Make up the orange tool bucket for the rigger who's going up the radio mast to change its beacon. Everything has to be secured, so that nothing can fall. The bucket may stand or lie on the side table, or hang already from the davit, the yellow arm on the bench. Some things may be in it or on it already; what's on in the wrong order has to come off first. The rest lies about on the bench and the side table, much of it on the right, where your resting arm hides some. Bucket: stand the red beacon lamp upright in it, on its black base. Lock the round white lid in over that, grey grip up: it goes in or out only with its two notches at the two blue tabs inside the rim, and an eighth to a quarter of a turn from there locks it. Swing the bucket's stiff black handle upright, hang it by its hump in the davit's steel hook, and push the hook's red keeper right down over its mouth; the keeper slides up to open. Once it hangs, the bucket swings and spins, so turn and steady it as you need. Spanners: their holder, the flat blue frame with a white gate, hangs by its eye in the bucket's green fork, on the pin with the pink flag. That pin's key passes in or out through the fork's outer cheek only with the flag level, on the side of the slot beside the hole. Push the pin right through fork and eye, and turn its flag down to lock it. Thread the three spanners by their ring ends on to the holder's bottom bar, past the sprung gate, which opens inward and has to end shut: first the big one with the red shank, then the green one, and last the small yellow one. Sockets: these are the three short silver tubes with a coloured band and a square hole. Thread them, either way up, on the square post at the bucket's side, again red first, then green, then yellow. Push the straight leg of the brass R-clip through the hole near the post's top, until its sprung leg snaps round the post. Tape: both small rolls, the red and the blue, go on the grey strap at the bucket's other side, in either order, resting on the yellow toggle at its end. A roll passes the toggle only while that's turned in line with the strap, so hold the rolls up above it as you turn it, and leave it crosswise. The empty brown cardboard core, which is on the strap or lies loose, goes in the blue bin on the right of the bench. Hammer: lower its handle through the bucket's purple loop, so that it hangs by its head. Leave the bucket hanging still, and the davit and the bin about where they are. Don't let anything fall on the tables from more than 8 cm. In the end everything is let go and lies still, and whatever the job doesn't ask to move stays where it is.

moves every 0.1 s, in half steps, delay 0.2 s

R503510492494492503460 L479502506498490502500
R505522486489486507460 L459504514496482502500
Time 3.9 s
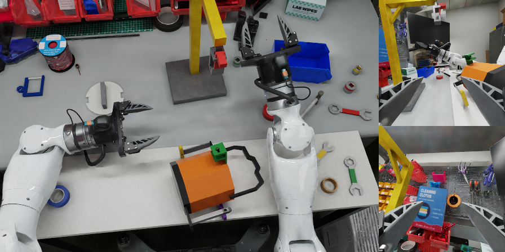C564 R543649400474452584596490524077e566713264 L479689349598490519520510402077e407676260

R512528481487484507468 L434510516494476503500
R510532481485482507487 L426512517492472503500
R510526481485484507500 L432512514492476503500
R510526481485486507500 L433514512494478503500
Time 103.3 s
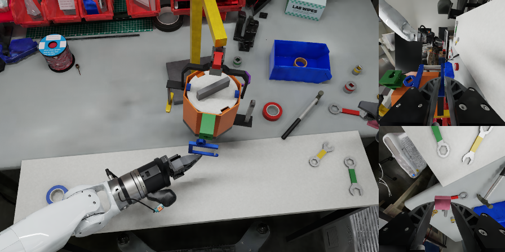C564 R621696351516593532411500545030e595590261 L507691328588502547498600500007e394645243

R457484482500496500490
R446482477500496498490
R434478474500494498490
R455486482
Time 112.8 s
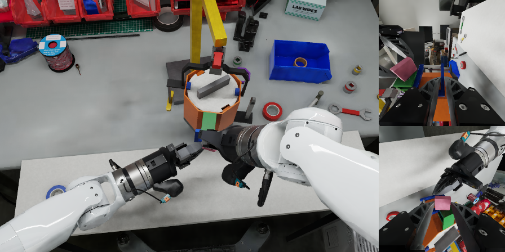C564 R510667323450577540418443508030e587581234 L511681332587502550497600501007e395642244

R504506496501500538490 L504500496500498498494
R502506498501498536490
R502506498501498536490 L502500498500498500494
R502506498501500538490 L504500498
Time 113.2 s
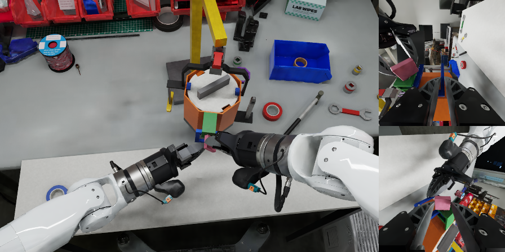C564 R510667323433562540434425505030e602588236 L511681332586501551498600501007e395643244

R502506498501500538490e572566523 L504500498500498500494
R502506498501500538490e568570526
R500506498500498540490 L502500498500496500494
R500506498499498538490 L502500498
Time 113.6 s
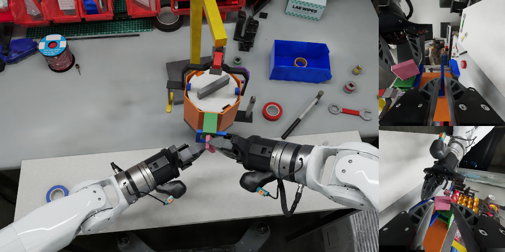C564 R510667323416537540460408501030e617602242 L511681332585501552497600502007e395643244

R502506500499500538490 L504500496
R502504500499500538490
R502504500499498538490 L502502500500496500494
R502506502498500522490
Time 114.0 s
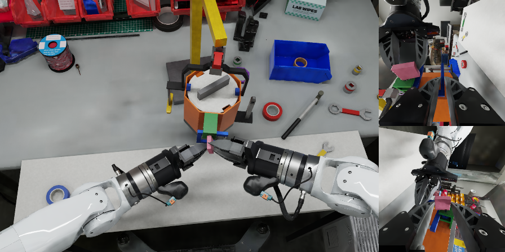C564 R510667323409516539483401500030e625614246 L512681332585501553498600502007e395643243

R502506504497502508490
hold
hold
hold
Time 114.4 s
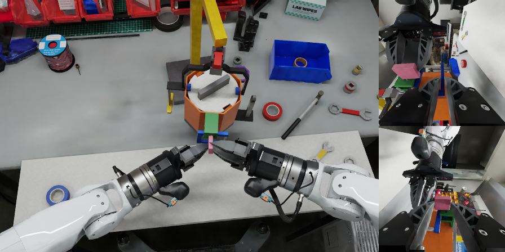C564 R510667323408506539493400500030e628622249 L512681332584501555497600502007e395643244

hold
R500502500500500498514
R500500500500500498514
R500500500500500500511
hold
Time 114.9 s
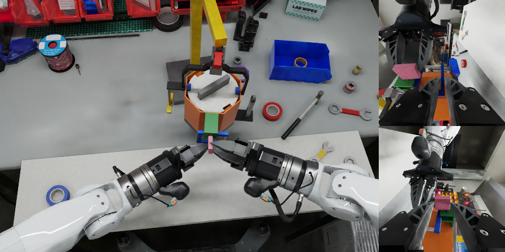C564 R510667323408507539493400500042e628622249 L512681332584501555497600502007e395643244

hold
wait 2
R519496492
R538496483
R557504489494500495500 L498500500500504500494
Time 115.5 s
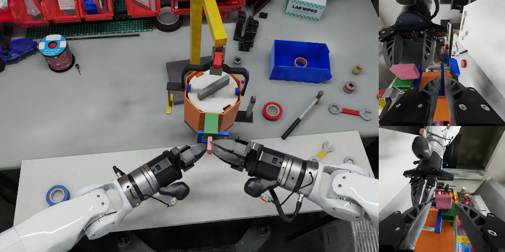C564 R512667323408506539493400500043e628620247 L512681332584501555497600502007e395643244

R569510496491500491500 L496500500500506500494
R556508507495502491500 L494500503
R542520526487502487500 L492498503500506500494
R540532542478502480500e470460519 L490498503500510500494
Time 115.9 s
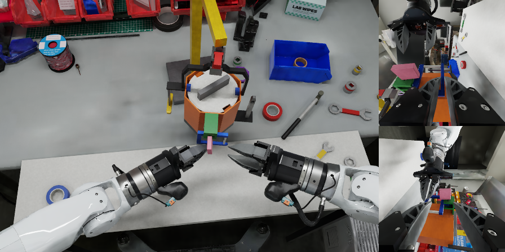C564 R523668321408512538489401505043e624612242 L512682332585501553498600501007e395643244

R529522535485502483500e474466520 L489500507502506502494
R529526531484502482500 L488498505502510502494
R537534537476504480500 L486498503500516500494
R528524529487502485500 L487500509502508500494
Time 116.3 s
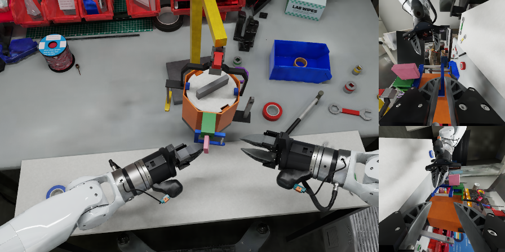C564 R530674327411528536478404520043e620605244 L510681331589502546498600501007e395642244

R530520527489504487500 L489500509502508502494
R543526536483510484500 L488500503500516500494
R547524540485510483500 L485500509502514500494
R547524538485512485500 L485502511500514502494
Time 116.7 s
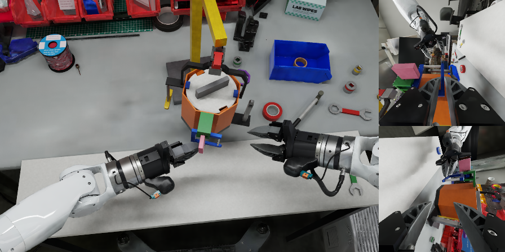C564 R537679335417542536469411532043e614600249 L508681332593501537498600501007e396641247

R550526543483514484500 L485502509500518502494
R547524538485512487500 L483502511502516502494
R549524539485514487500 L485504511500516500494
R555526539483518486500 L485502511500518500494
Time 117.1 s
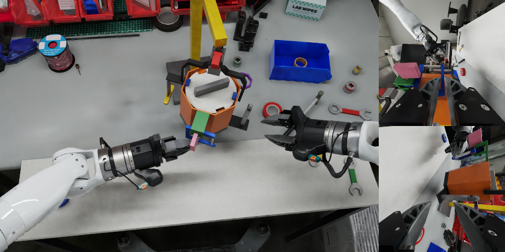C564 R547684343425554538464418545043e607595254 L504681333597502526498600502007e398640252

R547524532485514487500 L489504509500514502494
R550524529485516487500e484498519 L491504509500514502494
R557524531483520486500e488502517 L489504507500516500494
R546516528489514491500 L491504511500512500494
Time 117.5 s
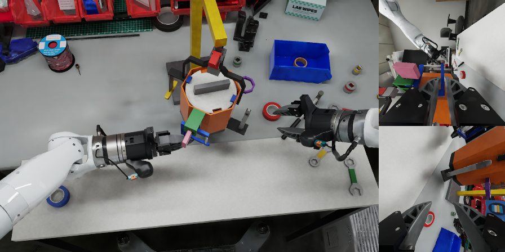C564 R559689351437566540464429561043e600593260 L501681334599501512499600502007e401640259

R548516528487514489500 L495506508500510502494
R558522529483520486500 L493504505500510502494
R550518525487516489500e501508514 L495502506500508500494
R550520523485516489500e511514513 L495502506500506500494e520488526
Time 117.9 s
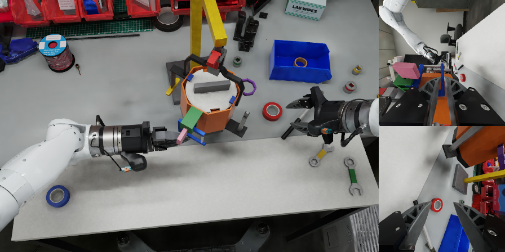C564 R569693357447575540467439572043e597593264 L500681336600501505498600502007e405640265

R553514531485520491500 L496502504500508500494e524484528
R542510526489514491500 L497500506502508502494
R546514522487516489500 L497500506500506502494
R560518525483520486500e497518528 L495502506500508502494
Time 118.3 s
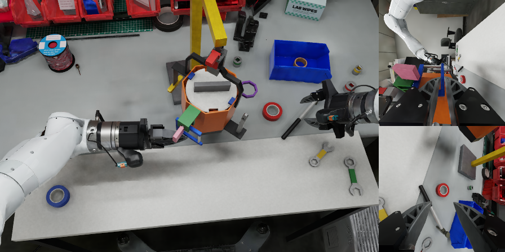C564 R578696361456581538472447580043e596595268 L499681336600501500499600502007e408639269

R546514520487514489500e504516520 L495502506500506500494e518494522
R542510522489516491500 L500502504e515488515
R554514525483522488500
R540510520489516491500
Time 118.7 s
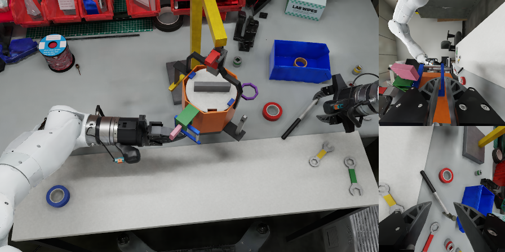C564 R589699365467588534480458589043e595598273 L498682337600501497499600501007e410639272

R542512520489516491500
R556516521483522488500
R538510520489514491500
R539510518489516489500 Le508488505
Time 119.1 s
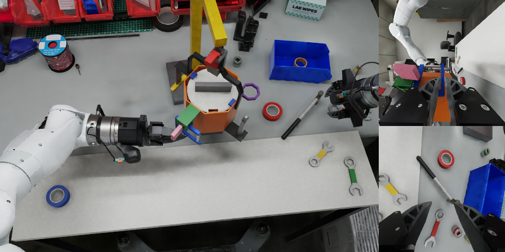C564 R601702370480594527492471595043e593603280 L498681337600501497499600502007e411638273

R553514519485524487500 Le509486507
R537510515491514491500e502532524
R533510513491512493500e504532522
R535510513491518493500
